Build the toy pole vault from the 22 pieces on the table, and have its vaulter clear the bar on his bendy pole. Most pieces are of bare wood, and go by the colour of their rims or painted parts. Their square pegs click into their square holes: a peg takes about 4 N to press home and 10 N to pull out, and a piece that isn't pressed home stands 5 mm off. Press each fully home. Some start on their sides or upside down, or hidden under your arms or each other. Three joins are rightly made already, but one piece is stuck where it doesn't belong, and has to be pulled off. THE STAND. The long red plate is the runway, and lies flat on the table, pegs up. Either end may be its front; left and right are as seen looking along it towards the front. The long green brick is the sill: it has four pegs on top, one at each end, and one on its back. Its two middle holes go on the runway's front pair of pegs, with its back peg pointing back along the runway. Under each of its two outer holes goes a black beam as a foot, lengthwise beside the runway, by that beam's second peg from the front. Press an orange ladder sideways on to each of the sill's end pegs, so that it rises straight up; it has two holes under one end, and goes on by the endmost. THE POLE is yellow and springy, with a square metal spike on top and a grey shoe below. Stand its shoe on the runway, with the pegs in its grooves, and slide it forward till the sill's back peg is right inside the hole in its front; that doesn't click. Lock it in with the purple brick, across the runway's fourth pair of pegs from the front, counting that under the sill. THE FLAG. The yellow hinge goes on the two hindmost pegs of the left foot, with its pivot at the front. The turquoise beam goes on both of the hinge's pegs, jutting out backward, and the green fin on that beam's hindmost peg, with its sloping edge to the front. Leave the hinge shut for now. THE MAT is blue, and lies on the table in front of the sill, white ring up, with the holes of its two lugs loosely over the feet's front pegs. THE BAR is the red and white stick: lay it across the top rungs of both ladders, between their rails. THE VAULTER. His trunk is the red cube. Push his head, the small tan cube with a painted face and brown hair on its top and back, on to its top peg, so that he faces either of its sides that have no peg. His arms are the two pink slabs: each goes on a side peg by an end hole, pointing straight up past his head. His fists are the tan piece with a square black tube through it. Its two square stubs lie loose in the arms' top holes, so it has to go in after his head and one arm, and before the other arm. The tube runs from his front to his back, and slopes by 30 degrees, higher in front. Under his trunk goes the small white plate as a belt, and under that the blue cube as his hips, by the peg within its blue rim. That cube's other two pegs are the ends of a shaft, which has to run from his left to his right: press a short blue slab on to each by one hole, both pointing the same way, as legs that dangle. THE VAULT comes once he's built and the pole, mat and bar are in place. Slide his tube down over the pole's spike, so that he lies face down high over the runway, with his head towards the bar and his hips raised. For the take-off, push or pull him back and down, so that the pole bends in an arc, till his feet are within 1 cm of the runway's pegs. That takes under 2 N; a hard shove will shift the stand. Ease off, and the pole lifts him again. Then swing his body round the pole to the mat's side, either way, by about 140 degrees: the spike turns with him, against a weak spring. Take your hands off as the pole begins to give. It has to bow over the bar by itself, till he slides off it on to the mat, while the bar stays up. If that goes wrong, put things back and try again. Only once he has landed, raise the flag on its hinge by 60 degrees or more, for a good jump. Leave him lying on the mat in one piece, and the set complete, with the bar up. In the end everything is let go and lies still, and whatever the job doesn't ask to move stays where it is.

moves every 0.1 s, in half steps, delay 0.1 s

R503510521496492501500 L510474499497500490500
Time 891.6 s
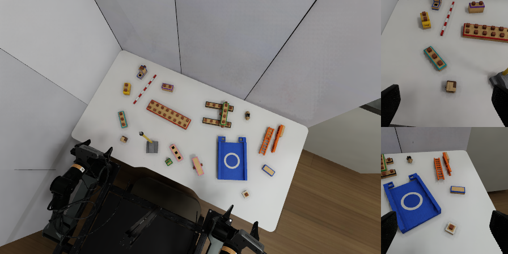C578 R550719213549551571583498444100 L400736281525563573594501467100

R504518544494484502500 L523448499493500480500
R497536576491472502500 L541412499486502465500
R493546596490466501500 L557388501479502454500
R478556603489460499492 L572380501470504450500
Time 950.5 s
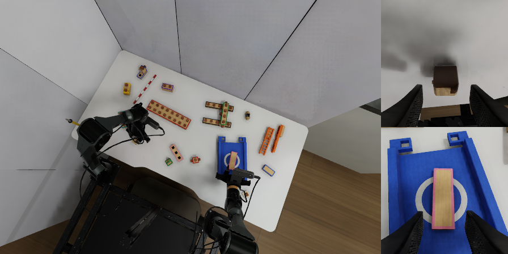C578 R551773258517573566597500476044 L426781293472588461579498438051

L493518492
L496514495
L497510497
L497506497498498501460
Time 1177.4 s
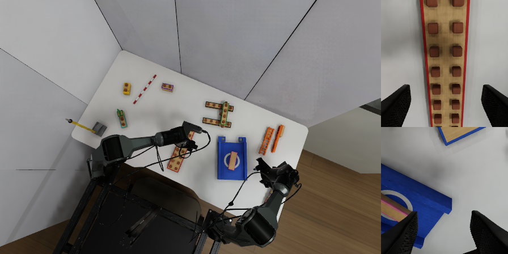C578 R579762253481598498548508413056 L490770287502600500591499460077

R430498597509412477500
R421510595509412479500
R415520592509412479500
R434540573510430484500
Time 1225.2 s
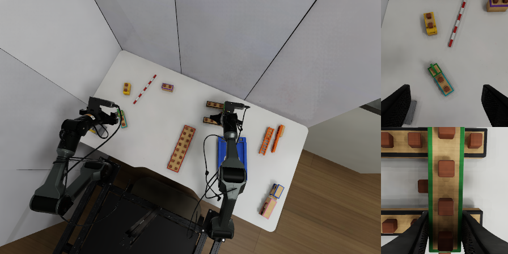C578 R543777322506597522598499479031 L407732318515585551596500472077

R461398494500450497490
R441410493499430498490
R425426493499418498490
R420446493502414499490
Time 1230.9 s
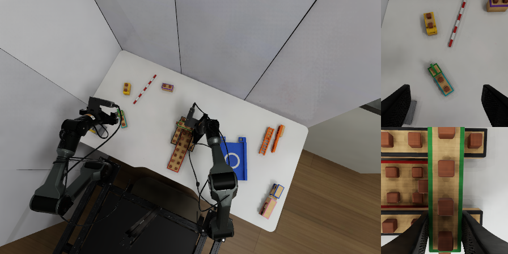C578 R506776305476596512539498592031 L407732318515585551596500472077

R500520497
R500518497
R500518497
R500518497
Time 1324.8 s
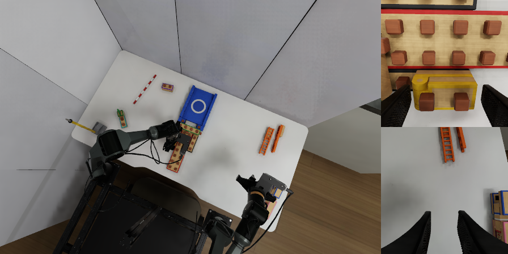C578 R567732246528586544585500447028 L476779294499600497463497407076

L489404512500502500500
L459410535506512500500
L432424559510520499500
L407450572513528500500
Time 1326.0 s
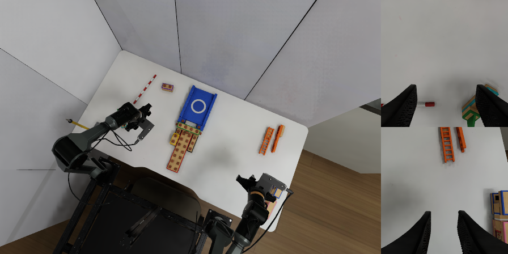C578 R567732246528586544585500447028 L434760318498599514431509428062

L375538518514540517500
L382550510511544519500
L386560506510544521500
L416570509506540516500
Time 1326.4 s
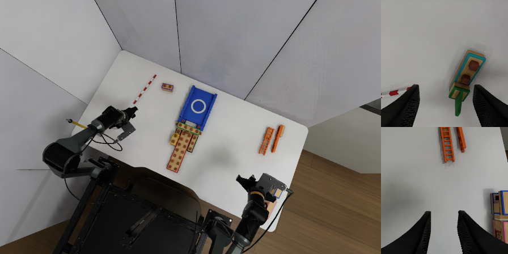C578 R567732246528586544585500447028 L413767321493597521416506445058

L444576514502534511500
L474554512501522507500
L491532505500510503500
L497516500
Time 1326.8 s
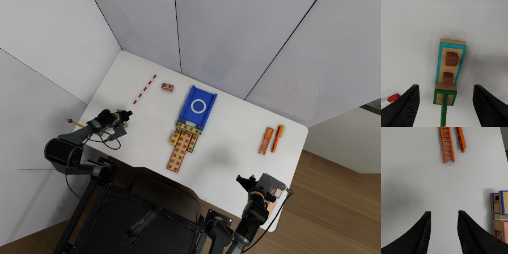C578 R567732246528586544585500447028 L404776324491596526408502460058

L498512494
L496512493
L496512493
L496512493
L496512493
L496512493
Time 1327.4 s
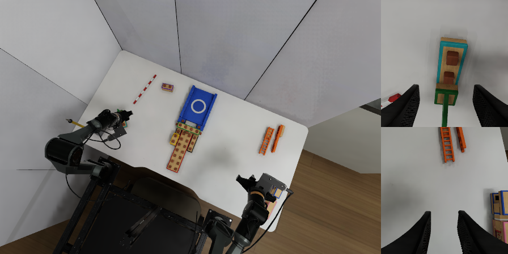C578 R567732246528586544585500447028 L404776324491596526408502461058

L498508494
L497504497
hold
hold
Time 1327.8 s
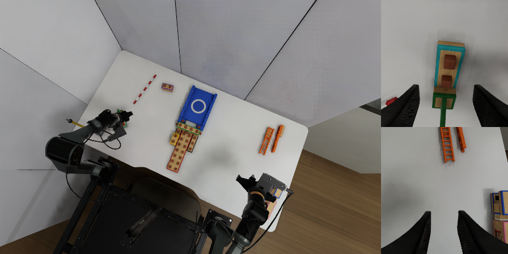C578 R567732246528586544585500447028 L403777323491596525408501461058

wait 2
L500518503498508504500
L498528507498514504500
L497532508498516504500
L497528508500516503500
L498518507500512503500
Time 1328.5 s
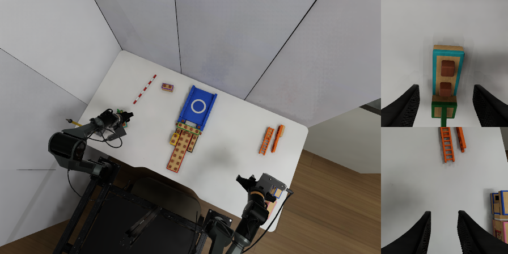C578 R567732246528586544585500447028 L403781324491597524406499466058

L500514506500508503500
L500512506
L500514506
L501516507
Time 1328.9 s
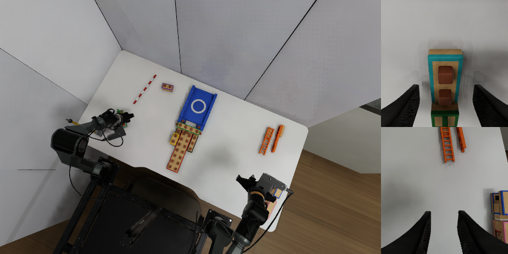C578 R567732246528586544585500447028 L402784325490597524404498471058

L499516508
L500510506
L501504504
hold
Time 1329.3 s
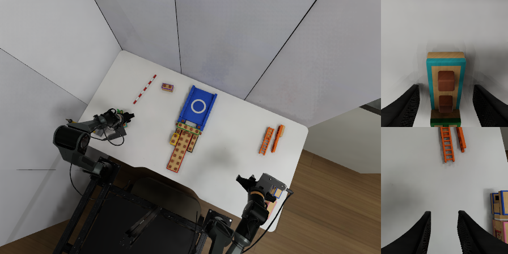C578 R567732246528586544585500447028 L402787325490597524404498471058

L501500502502498499460
L501500502502498499460
L501500502502500499460
L500500500500500500470
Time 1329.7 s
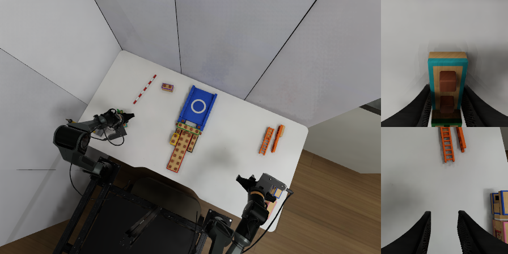C578 R567732246528586544585500447028 L402787326491596525405498470031

L498500501500500500470
L498500501500500500470
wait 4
L500484500
L500470500
L511448504503480495490
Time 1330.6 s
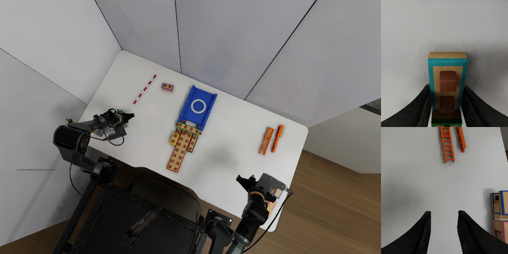C578 R567732246528586544585500447028 L402786325491597524404498470031

L519434507503460492490
L540428516504438483490
L558430519503424479490
L574436515500418476490
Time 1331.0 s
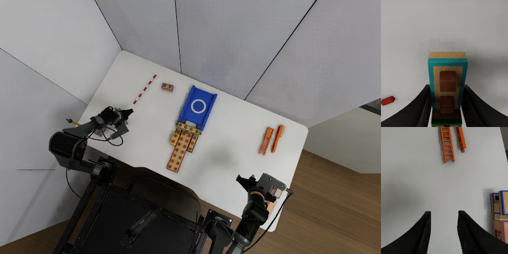C578 R567732246528586544585500447028 L405778326490597523414503450031

L581440512498416476490
L590446507496416474490
L595452500493414474490
L600460493490414477490
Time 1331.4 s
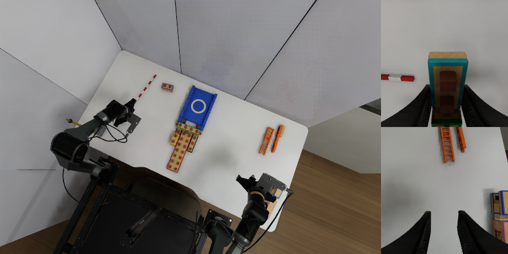C578 R567732246528586544585500447028 L418770328493598519447512416031

L602462486487414479490
L606464480486414481490
L607466474484414482490
L610470466484416485490
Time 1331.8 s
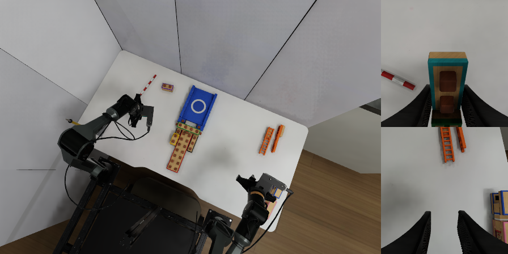C578 R567732246528586544585500447028 L434765326497599510493510401031

L611472460483416486490
L610476450481414490490
L611478444478414493490
L609482433477414498490
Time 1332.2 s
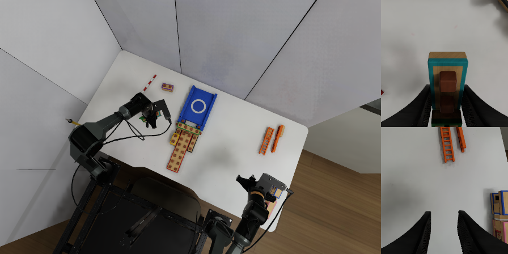C578 R567732246528586544585500447028 L452762320500600501540501409031

L608486426477416501490
L600496411477418507490
L594502401474418512490
L569516399476434518490
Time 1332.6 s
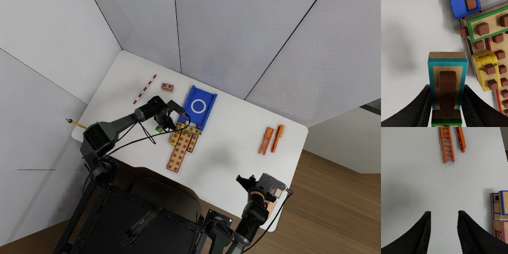C578 R567732246528586544585500447028 L469762308500599489578493438031

L547524401477448522490
L525526425485472516490
L514522449491486511490
L509508471495496504490
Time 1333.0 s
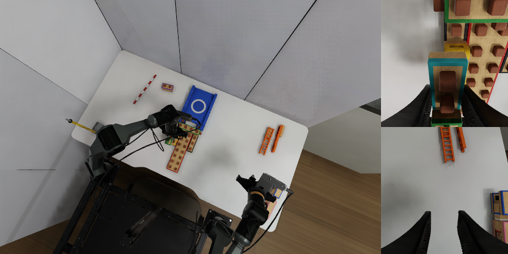C578 R567732246528586544585500447028 L476768295493597478592498462031

L506500482
L507496486
L505494488
L505494488
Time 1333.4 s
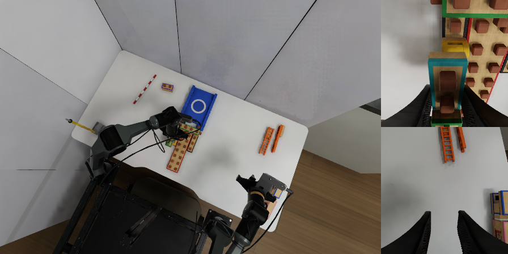C578 R567732246528586544585500447028 L476769294492597477593499463031

L505494488
L505494488
L505494488
L505494488
L505494490
L503494492
L503494492
L503494492
L503494492
L503494492
L503494492
L502496496
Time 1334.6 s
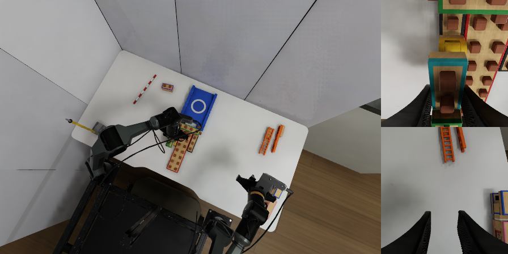C578 R567732246528586544585500447028 L477769293492597476593499463031

L502496499
L500496500
L500496500
L500496500
L500496500
L500496500
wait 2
L502498499
L502502499
L503502497
L503504497
L505506496
L505508496
L503506497
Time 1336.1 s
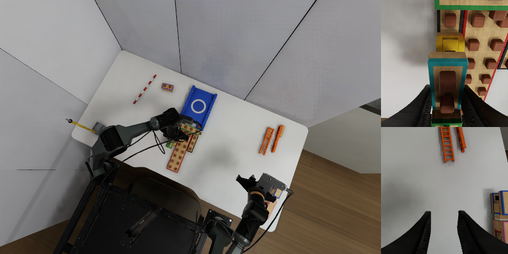C578 R567732246528586544585500447028 L477769292492597476593499463031

L502506499
L502506499
L503506500
L503506500
L503506500
L504506502
L504506502
L504504502
L504506502
L504506502
L504506502
L504506502
L504506502
L503504500
L500504500
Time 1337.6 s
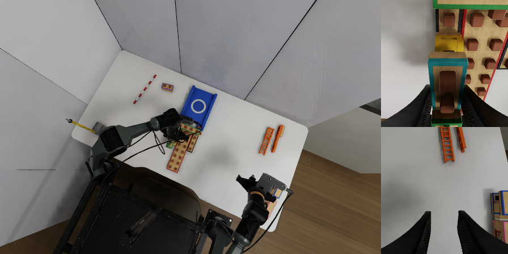C578 R567732246528586544585500447028 L477769292492597476593499463031

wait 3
L500504500
L502504499
L502506499
L500506497
L500508497
L500508497
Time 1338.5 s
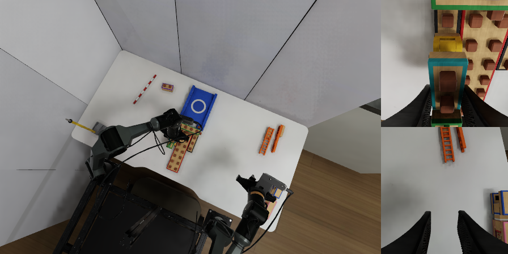C578 R567732246528586544585500447028 L478770292492597476593498463031

L499506498
L499506498
L499506498
L499504498
L500504500
L500504500
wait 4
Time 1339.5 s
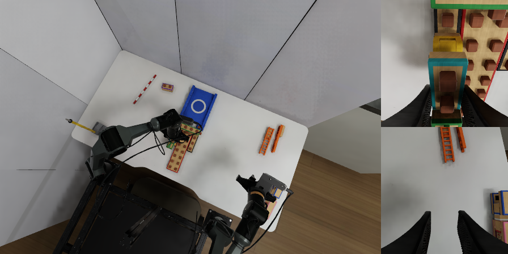C578 R567732246528586544585500447028 L478770291492597476593498463031

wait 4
L502500499
L502502499501502502490
L502504499
L502504499
hold
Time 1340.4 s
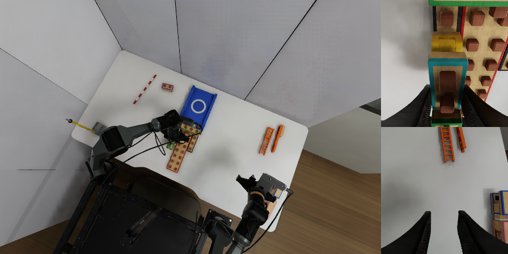C578 R567732246528586544585500447028 L478771290491597476593499462031

hold
L501500504
L501500504
L501500504
L501500504
L501500504
L501500504
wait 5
L500500500500498497490
L500502500
L500504500
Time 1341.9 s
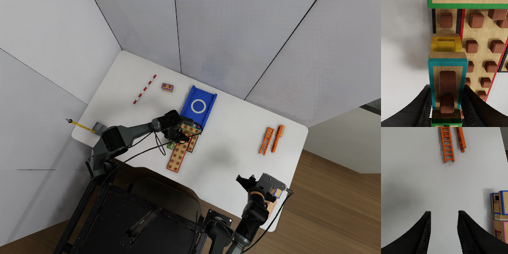C578 R567732246528586544585500447028 L478772291492597477593499462031

L495508497
L493510495
L493512495
L490510495
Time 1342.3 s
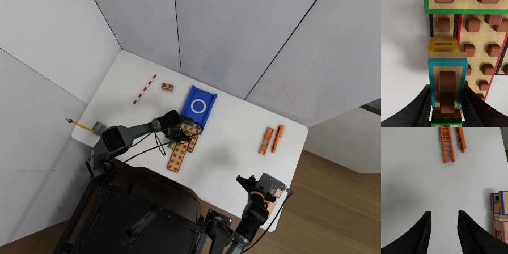C578 R567732246528586544585500447028 L479772291493597478593498462031

L490510495
L490510495
L490510495
L490510495
L490510495
L490510495
L490510495
L496496498498500501490
L500484500
L494480505
L489474512
L488470513
L488466513
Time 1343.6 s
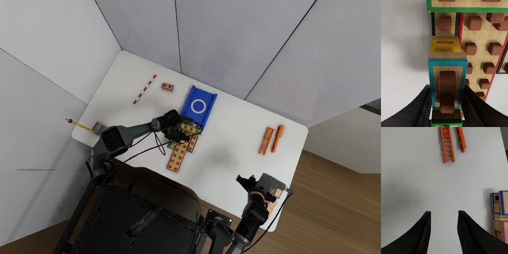C578 R567732246528586544585500447028 L478771292492597477593499463031

L494468511
L497472508
L500478506
L500480506
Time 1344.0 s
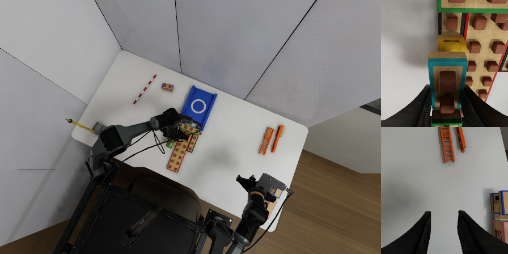C578 R567732246528586544585500447028 L477770292492597477593499463031

L500480506
L500480506
L500480506
L500482506
L500490503
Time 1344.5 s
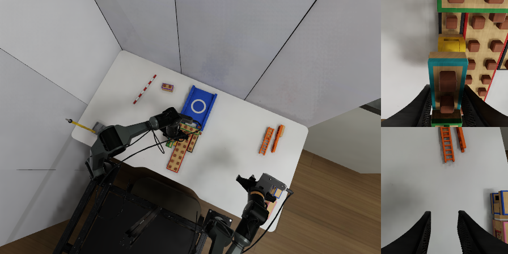C578 R567732246528586544585500447028 L477768293493597477593498463031

L501496502
hold
hold
hold
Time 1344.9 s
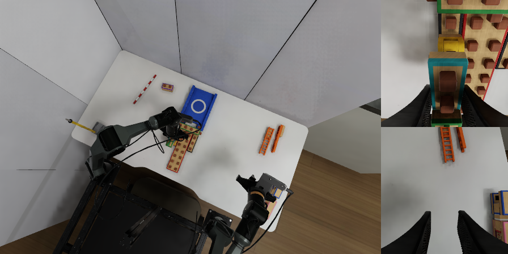C578 R567732246528586544585500447028 L477767293493597477593498463031

hold
L499504498498500501490
L499508496
L500512494497500503490
L502514493
L502518493
L501520492
L502516493
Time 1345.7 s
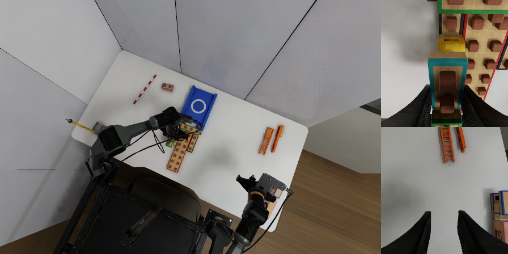C578 R567732246528586544585500447028 L477768293492597477593498463031

L502514493
L502514493
L502514493
L502514493
L502514493
L502514493
L502514493
L502514493
L502512493
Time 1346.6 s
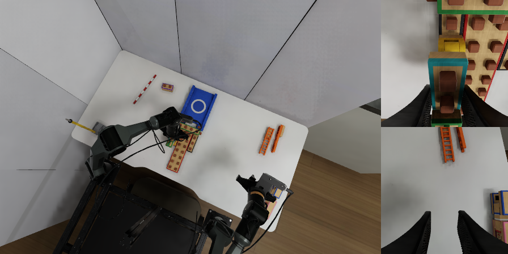C578 R567732246528586544585500447028 L477768293492597477593498463031

L499508493
L500504494
L500502494
L500502494
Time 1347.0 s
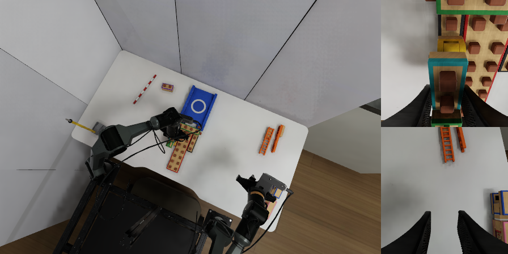C578 R567732246528586544585500447028 L477770293492597476593499463031

L499502496
L499502496
L500500497
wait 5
L502504496
L502506493
L504510489
L504512489
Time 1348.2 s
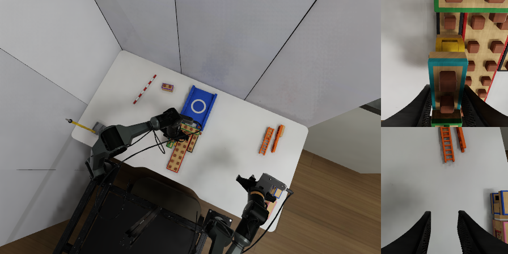C578 R567732246528586544585500447028 L477770292492597476593498462031

L503510492
L500506497
L499504498
hold
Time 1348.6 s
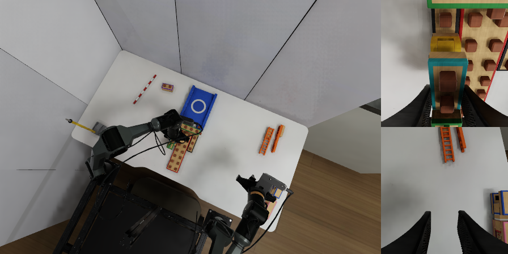C578 R567732246528586544585500447028 L478771291492597476592498462031

hold
hold
hold
hold
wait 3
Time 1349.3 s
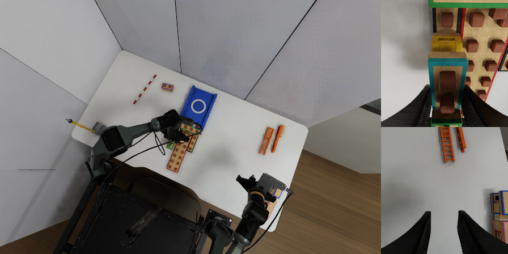C578 R567732246528586544585500447028 L478771291492597476593498462031

L502502499
hold
L500504497
L499506498
L499508498
L500510500
L500512500
